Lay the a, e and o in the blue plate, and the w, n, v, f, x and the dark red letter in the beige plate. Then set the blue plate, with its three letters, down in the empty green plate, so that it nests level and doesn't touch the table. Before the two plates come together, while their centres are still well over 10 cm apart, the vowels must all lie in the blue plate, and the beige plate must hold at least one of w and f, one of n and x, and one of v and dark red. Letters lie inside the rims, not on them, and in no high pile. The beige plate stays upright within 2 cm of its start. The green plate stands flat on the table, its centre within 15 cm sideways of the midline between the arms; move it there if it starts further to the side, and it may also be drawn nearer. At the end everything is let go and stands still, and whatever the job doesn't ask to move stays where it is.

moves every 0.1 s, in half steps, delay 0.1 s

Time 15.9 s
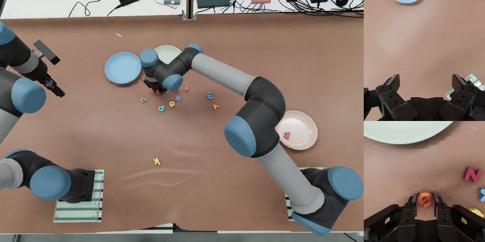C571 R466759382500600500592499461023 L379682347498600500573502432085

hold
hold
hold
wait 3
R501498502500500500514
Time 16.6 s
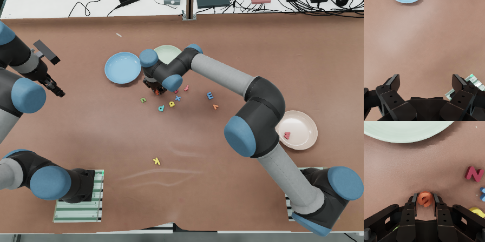C571 R465759382500600500592500461023 L379682347498600500573502432085

R501496502500500500513
R511486502500504500513
R523476505500510500513
R561470511500524500508
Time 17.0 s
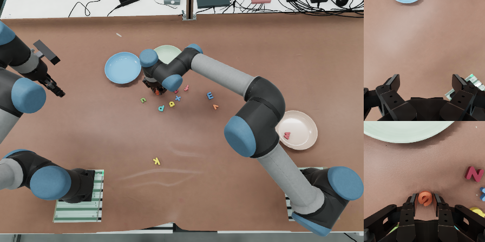C571 R465759382500600500592500461032 L379682347498600500573502432085

R597464517500536500500
R617468520500544500508
R626474522502548499508
R608480519503538501508
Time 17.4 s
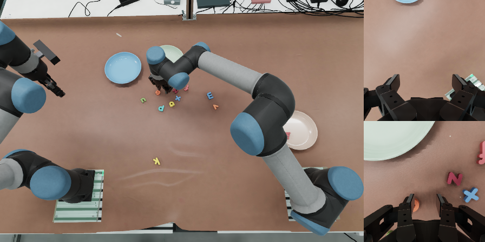C571 R476756383501600499585499448037 L379682347498600500573502432085

R588486516503530501508
R559488511501518502500
R537490508500510500500
R521490505
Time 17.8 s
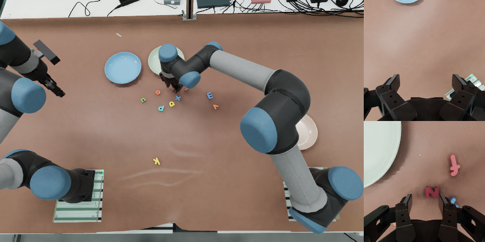C571 R486755385500600500579500438044 L379682347498600500573502432085

R512490504
R508490504
R505490502
R505492502
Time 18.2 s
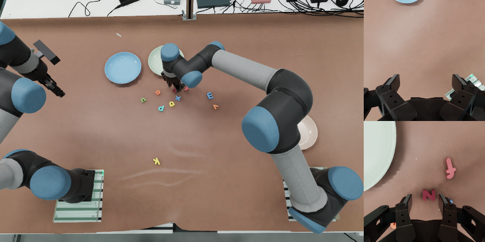C571 R487755385500600499578499438044 L379682347498600500573502432085

R503494501
R503496501
hold
hold
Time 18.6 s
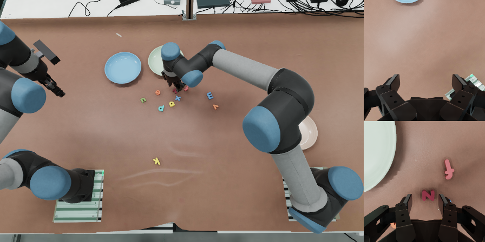C571 R487754385500600499578499437044 L379682347498600500573502432085

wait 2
R502518495
R507532491
R507540491
R506544492
R502538495
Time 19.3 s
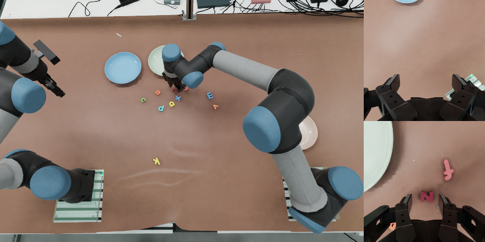C571 R488756385500600500578500437044 L379682347498600500573502432085

R501530497
R501524497
R501518497
R501516497
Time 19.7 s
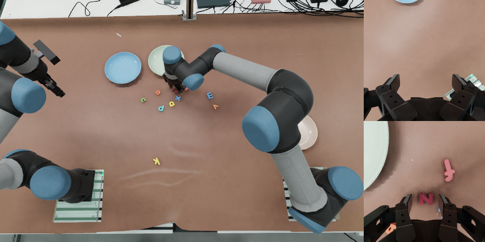C571 R488758385500600500578500437044 L379682347498600500573502432085

R501512497
R499508498500500500460
R500502500500500500460
R500498500500500500460
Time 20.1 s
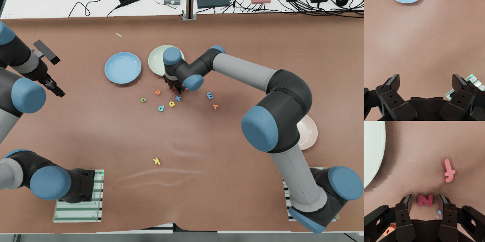C571 R489760384500600500578500437044 L379682347498600500573502432085

hold
R500496500500500500470
R500496500500500500478
R500496500500500500478
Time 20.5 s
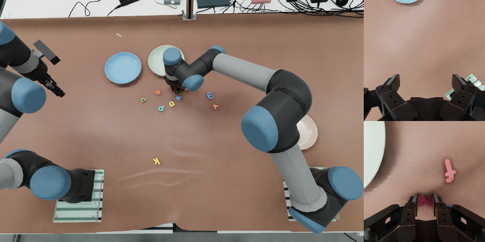C571 R488760384500600500578500437022 L379682347498600500573502432085

R500496500500500500478
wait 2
R502480499
R504462499
R526426491500506500490
R548394485501508502490
R599392468501512502490
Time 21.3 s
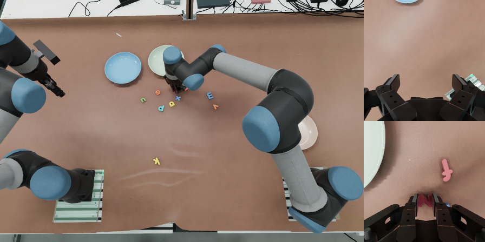C571 R490756384501600499577499437022 L379682347498600500573502432085

R643402454503514501490
R679428442503516501490
R703452433503518501490
R717470429503518501490
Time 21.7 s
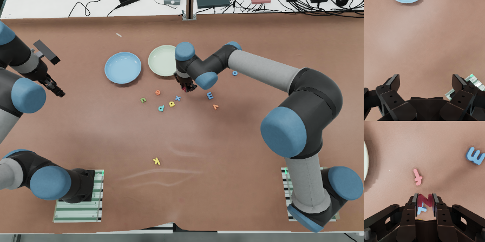C571 R505746379501600499574499433022 L379682347498600500573502432085

R724482426501518502490
R726488425501518502490
R728490425501518502490
R725492423503518501490
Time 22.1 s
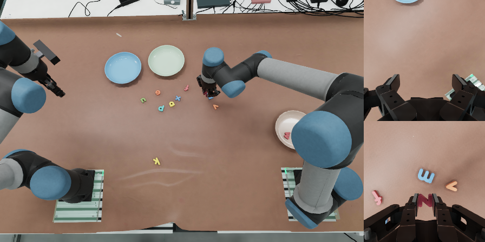C571 R531745370501600499569499427022 L379682347498600500573502432085

R725492423503518501490
R725492423503518501490
R725492423503518501490
R725494423503518501490
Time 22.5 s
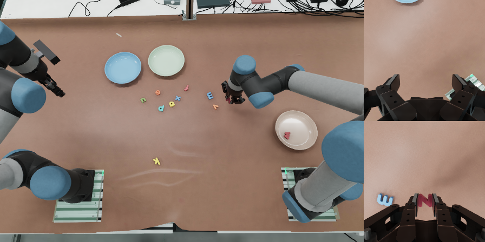C571 R563744360500600499562499422022 L379682347498600500573502432085

R725494423502518499490
R725496423502518499490
R725496423500518500490
R725496423501518502490
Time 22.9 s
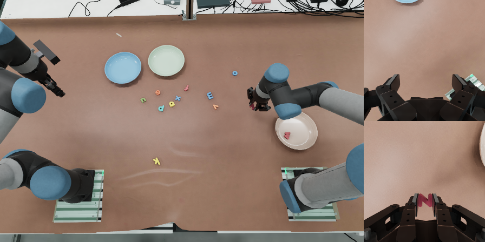C571 R587744352500600499557499418022 L379682347498600500573502432085

R725496423503518501490
R725498423503518501490
R725502422502518499490
R710524427502518499490
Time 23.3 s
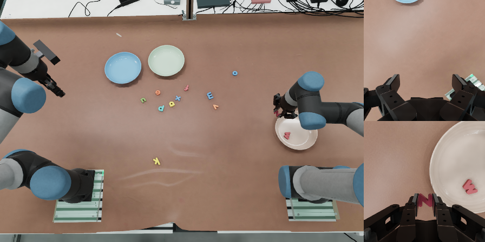C571 R618744342500600499550499413022 L379682347498600500573502432085

R696548431502518499490
R651572447502516499490
R611588461502514499490
R570578476502510499490
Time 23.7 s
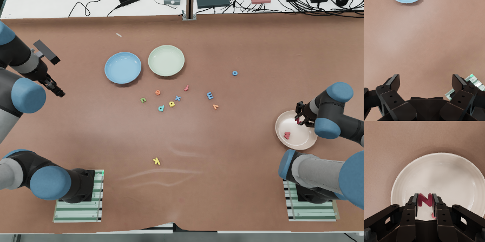C571 R640750335500600500543500410022 L379682347498600500573502432085

R539564484500508500490
R521542493
R509524497
R506512498
